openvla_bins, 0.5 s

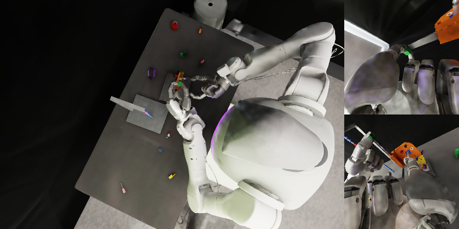R 102 -136 910, -100 -9 -3, 9 -100 0, 59, tips -60 -52 203, -58 -121 203, -29 -70 100, -9 -76 95, 8 -85 85. L 33 -136 831, 21 -98 -5, -97 -21 8, 11, tips -42 87 190, -41 105 190, -23 78 97, -4 79 90, 17 85 83. Camera 1089, 0 -9 -100

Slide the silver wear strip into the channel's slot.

128 128 128 128 128 128 167 128 128 128 128 128 128 128 128 128 128 128 128 128 128 128 128 128 134 128 128 128 0 128 128 128 128 128 128 128 128 128 128 128 128 128 128 128
